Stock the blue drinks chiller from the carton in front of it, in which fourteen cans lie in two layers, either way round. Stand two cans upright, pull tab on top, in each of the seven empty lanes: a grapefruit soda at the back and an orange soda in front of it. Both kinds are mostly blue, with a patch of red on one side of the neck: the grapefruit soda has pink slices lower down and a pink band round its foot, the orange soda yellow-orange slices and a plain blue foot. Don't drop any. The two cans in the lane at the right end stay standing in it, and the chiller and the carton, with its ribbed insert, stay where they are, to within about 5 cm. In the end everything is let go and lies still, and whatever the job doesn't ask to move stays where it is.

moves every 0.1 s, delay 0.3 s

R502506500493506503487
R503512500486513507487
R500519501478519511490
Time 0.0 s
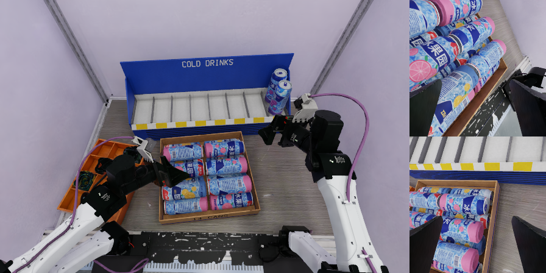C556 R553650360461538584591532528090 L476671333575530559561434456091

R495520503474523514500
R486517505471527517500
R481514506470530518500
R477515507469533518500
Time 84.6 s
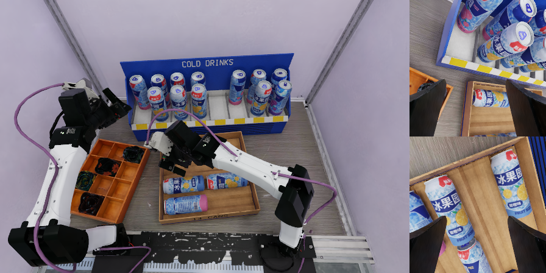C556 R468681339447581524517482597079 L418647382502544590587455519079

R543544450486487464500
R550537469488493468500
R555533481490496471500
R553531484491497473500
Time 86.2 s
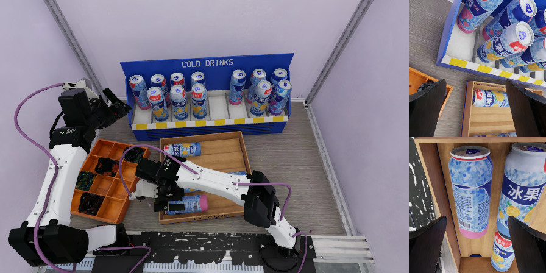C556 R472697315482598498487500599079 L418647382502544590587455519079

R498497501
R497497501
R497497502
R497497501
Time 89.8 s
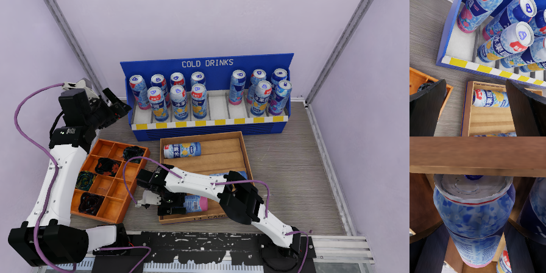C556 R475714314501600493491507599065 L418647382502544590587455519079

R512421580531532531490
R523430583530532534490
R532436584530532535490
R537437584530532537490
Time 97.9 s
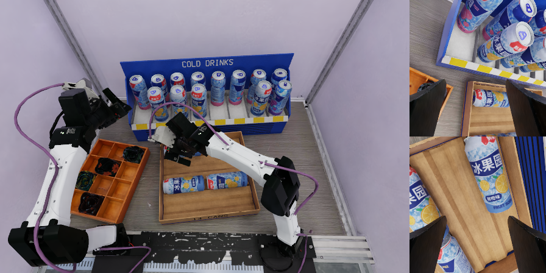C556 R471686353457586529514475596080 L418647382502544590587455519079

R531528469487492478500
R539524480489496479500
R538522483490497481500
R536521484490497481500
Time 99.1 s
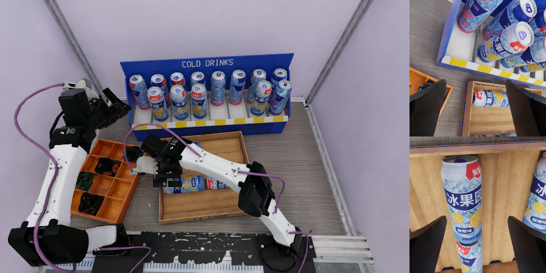C556 R467695337471595509490487599080 L418647382502544590587455519079

R507503496498500496500
R504503497
R502502499
hold
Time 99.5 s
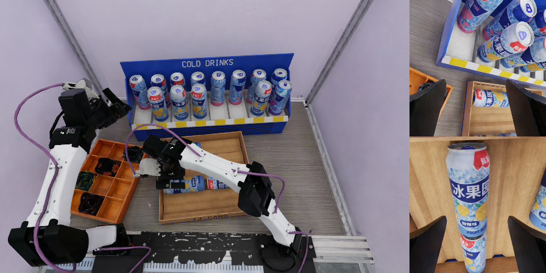C556 R470696335476597507489490599080 L418647382502544590587455519079

R498499501
R498499501
R498499501
R498499501
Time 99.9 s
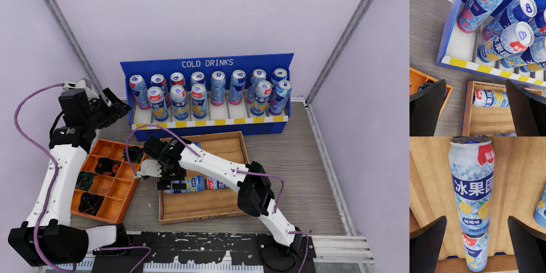C556 R471697334479598505489492599080 L418647382502544590587455519079

R498499501
R498499502
R498499502
R498499501
R497505501
R497511502500500499500
R497523503499500496500
R497534502497500493500
R499538501496500492500
R499533501497500493500
R500524501498500495500
R499519501499500497500
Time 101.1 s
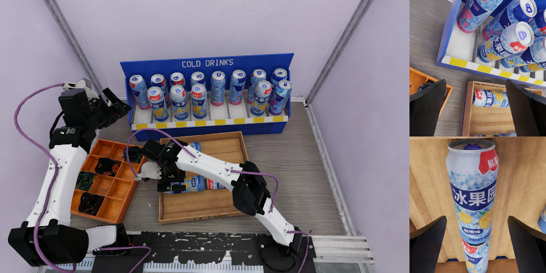C556 R471707334486599502488497599080 L418647382502544590587455519079

R502519500498500496491
R505520499498500495491
R505516499498500496493
R504511499499500497500
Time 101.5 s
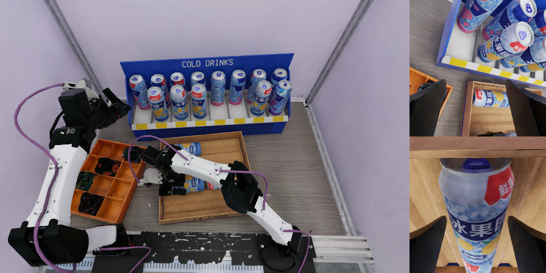C556 R472715334492600498488501599078 L418647382502544590587455519079

R503506499499500498460
R503507499499500498460
R503506497498500498460
R504507498498500498460
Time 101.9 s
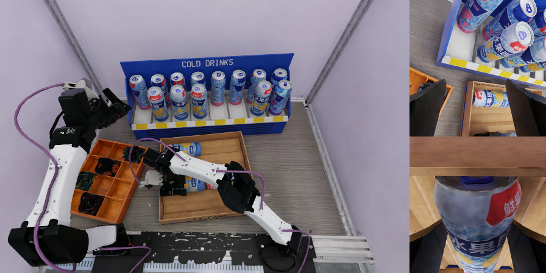C556 R472718334494600498488502599068 L418647382502544590587455519079

R497479502502501505460
R491452506506502512490
R484439518510509520490 L503510498495495494500
R477426531513515528490 L506520495490490487500
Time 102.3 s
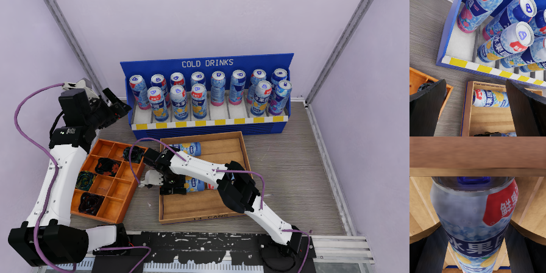C556 R472718334494600498488501599065 L418647382502544590587455519079

R474407551518523538490 L515525495486486479500
R476394566522528545490 L525529497483483473500
R487388575524532549490 L537538499478481469500
R494385577526533551490 L545543500475478466500
R513389575526533549490 L549545500473476465500
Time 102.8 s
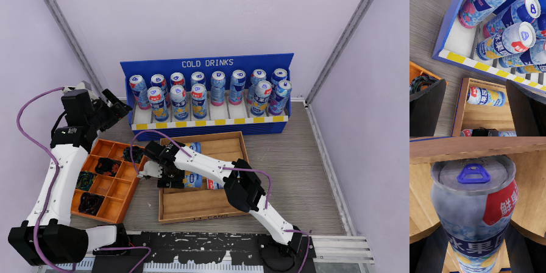C556 R469710340480598506500494600065 L420650381501549587580448528079

R527392574527533548490 L551547499472473465500
R541394573529533547490 L552548498470471466500
R550392575531534547490 L553547498470470467500
R554387573535534548490 L554547498469469469500
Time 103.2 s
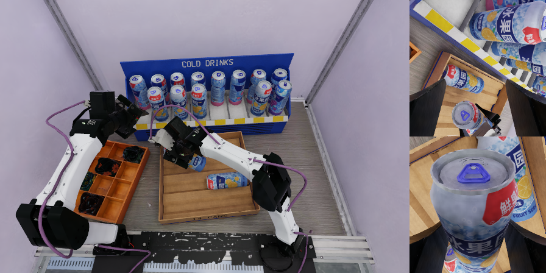C556 R476692361454582533538485591065 L437666381507570571553437557079

R556383571538534549490 L555547497469469470500
R560386564540532546490 L554546496469472474500
R564390557540530543490 L554546494470475477500
R556404548535526535490 L543539494475480483500
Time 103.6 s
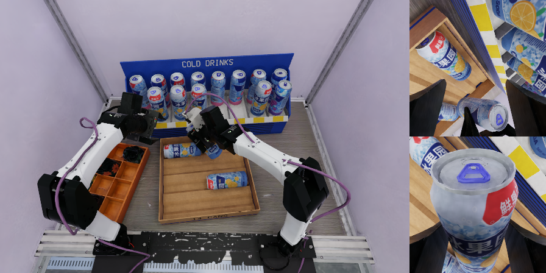C556 R495684375451566557567487573065 L451679381511584553523446581079

R549417539531522527490 L535532493480485488500
R527421528528514521490 L521518493487490492500
R509422518526507517490 L512506494492494495500
R499420511526503515490 L506500495495496497500
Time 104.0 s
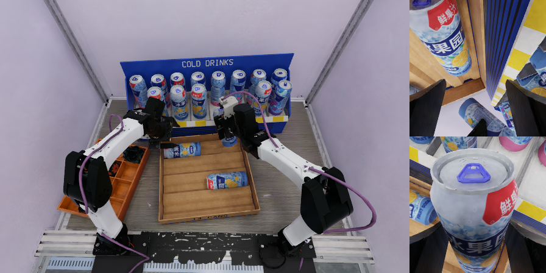C556 R517678389460545580588494548065 L466694381519592533496467594079

R496419510526502514490 L504499495495498498500
R496420510525502513490 L504499495496499498500
R497422509525502513490 L504500494496500499500
R497425508524502512490 L503502494496500499500
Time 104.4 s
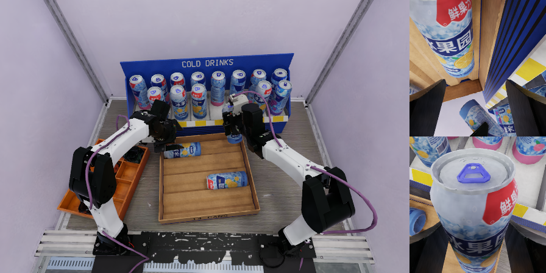C556 R523678392465542584592497540065 L468697380521593529489473596079

R496432508522501511490 L502503494496500500500
R496446508518501509490 L501503496
R496463509514501506490 L501502497
R496478508509501504490 L500501499
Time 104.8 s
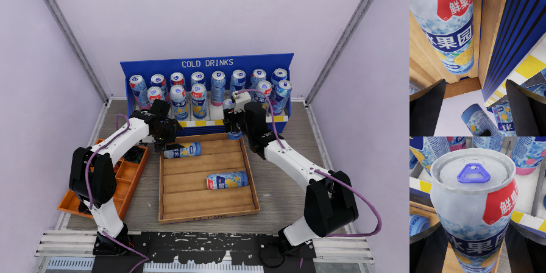C556 R523670392464534587592498539065 L469697380522593528488474596079

R497486507506501503490
R498490506505500502490
R498493505503500501490
R499497504
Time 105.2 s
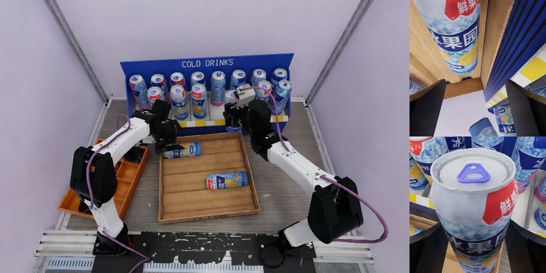C556 R522661393463522590592499538065 L470697379522594526488477596079

R499500503
R499502502
R500502502
R500502502
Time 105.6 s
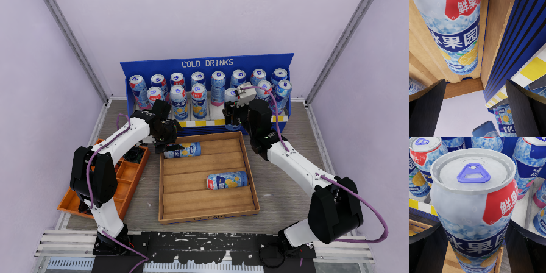C556 R522658394463518591592499538065 L470697379522594526488477596079

R499502502
R500501502
hold
hold
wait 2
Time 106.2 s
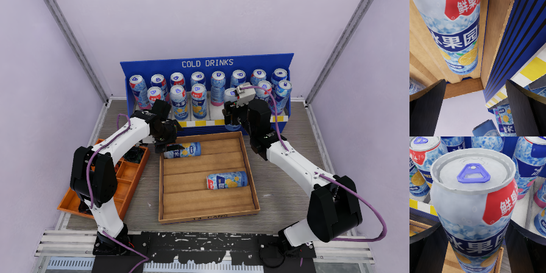C556 R522659395463519591592499538065 L470697379522594526488477596079

hold
hold
hold
hold
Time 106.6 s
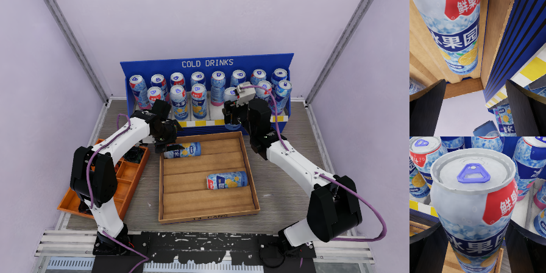C556 R522658395463518591592499538065 L470697379522594525488477596079

R497489508507501503490 L499508499498500501500
R494477516515501507490 L498515498496500501500
R489475529520501509490 L496530494492500503500
R485476538522502510490 L495541490489500504500
R481489547519502509490 L494544489488500504500
R478499552516502508490 L494543488489500504500
R480501548514502507490 L494538487490500504492
R483499540513501506490 L495535487490500503492
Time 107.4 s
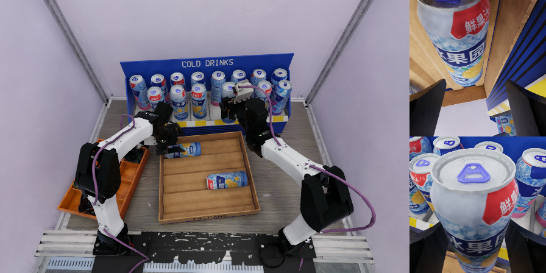C556 R517657405462504593593499538065 L469706378519597518488484598079

R491513522508501504490 L495527491492500503493
R497526509505501502490 L497521494494500502500
R501529500503501501490 L497513495496500501500
R502532497501501500490 L497507497
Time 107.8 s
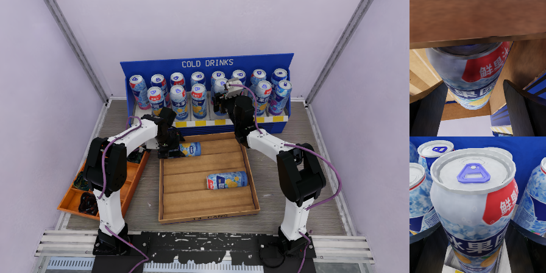C556 R511666419463498593593499537065 L469716377516598510489492599072

R504544493494501498490 L498503497499500500460
R505555492489501495490 L498503497499500500460
R506561490486501493516 L498503496498500500460
R507573487482501491516 L498503496498500500460
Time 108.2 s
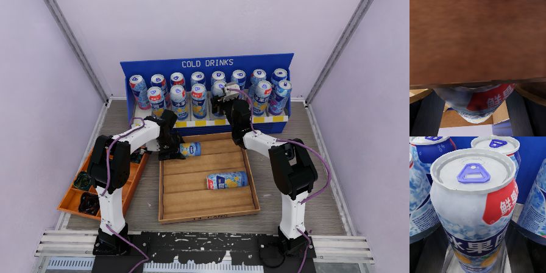C556 R511671420463496593593499537065 L469719376515599508489494599068

R509562483484501493515 L501477505506501498460
R511555479485501493500 L505451514515503495490
R515556466483500491500 L505436512522511500490
R519550455483500489500 L504422511529520506490
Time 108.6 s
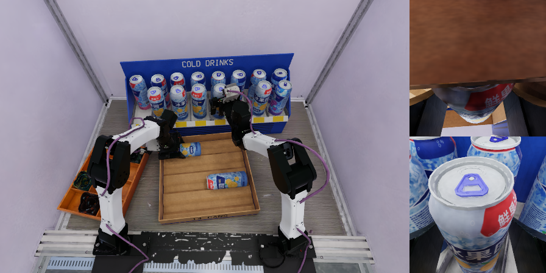C556 R511671420463495593593500537078 L469719376515599508489494599065

R516550443481495482500 L501409514537527513490
R510553437479491476500 L499406515541533518490
R506562434475487468500 L485413522543533523490
R504575432470484463500 L470420531545531526490
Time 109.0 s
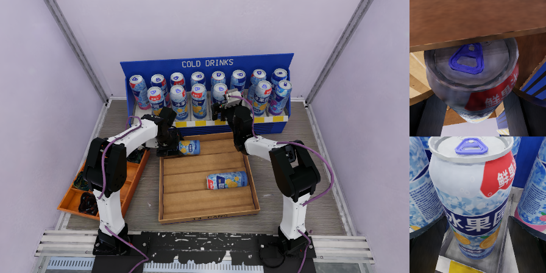C556 R514674413463498593593498537079 L468708378511597520502479598065

R505579429468482459500 L458425536546529529490
R508579426467481457500 L452427534546528531490
R510581422466480456500 L447426532546525533490
R511582419465479455500 L446421531547524535490
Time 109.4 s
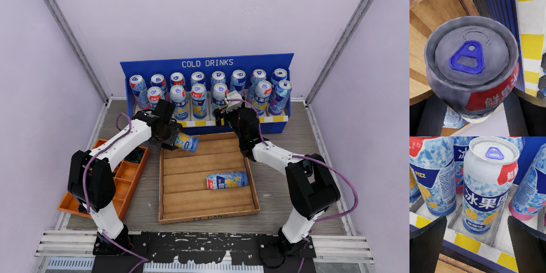C556 R514669401456510589587481545079 L464692380505588546541456580065

R513584416464477453500 L448416530547523536490
R515581414463476452500 L449411530548522538490
R518576410463474452500 L448409530547520540490
R522572406463474452500 L446408529547517541490
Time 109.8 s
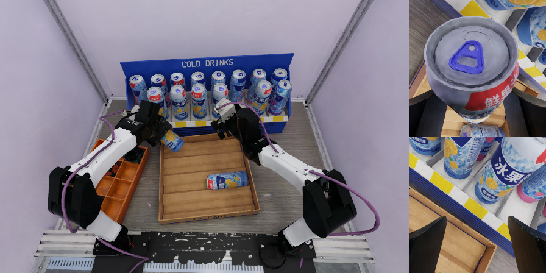C556 R514674386451537579570463561079 L449684382497573568574456551065

R527569404463473452500 L446412525545513540490
R532564403463473451500 L447415519544511539490
R532558408465474452500 L455426514537507531490
R531555413467474453500 L463434512531504525490
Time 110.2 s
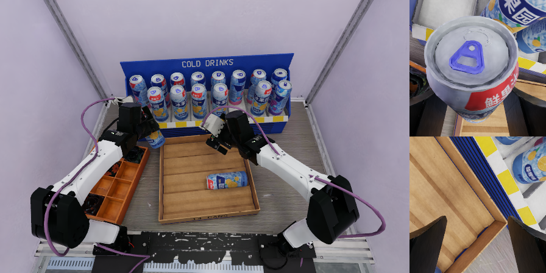C556 R511682370453566558540457581079 L434675386493552585595477522065

R528555424470478458500 L478435513527503515490
R527552434473482463500 L490437513526502508490
R532545448477489470500 L497438512525502504490
R534537459481494475500 L498439511525501501490
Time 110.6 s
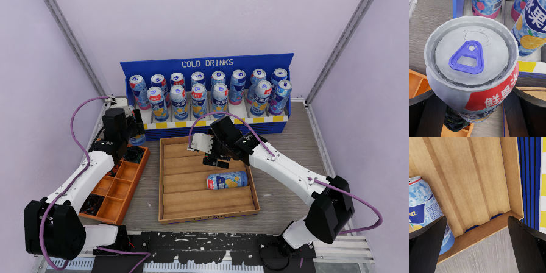C556 R508685354462585537506463593079 L421673387487541590599501514065

R535534465483497479500 L498440511524500500490
R534533468484499480500 L498441510524500499490
R532533468484499481500 L498442510524499499490
R532532469484499482500 L498449511521499499490
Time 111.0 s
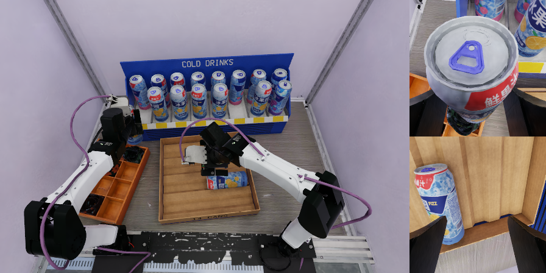C556 R507688349468590529496468595079 L420672387488539591599504511065

R530530470485499483500 L499461511517499499490
R528525472487499485500 L499475511512499499490
R525520475489499487500 L499483510509499499490
R521515479491499490500 L500487508507500499490
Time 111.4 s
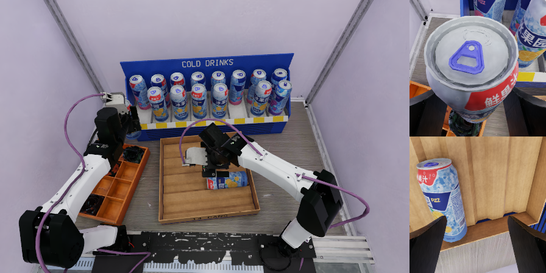C556 R509691348472592526494471596079 L420663387488528595599503511065

R515509486493500493500 L500490507505500499490
R510504491496500496500 L501495505503500499490
R506501495498500498500 L501499503
R503500498 L501501502
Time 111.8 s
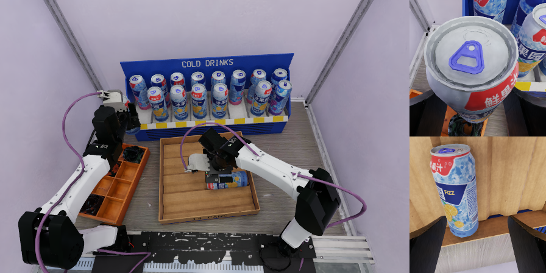C556 R513695343480596518491480597079 L420658389488521597599501512065

L501502501
R499498501 L501502501
R499498502
R499498502
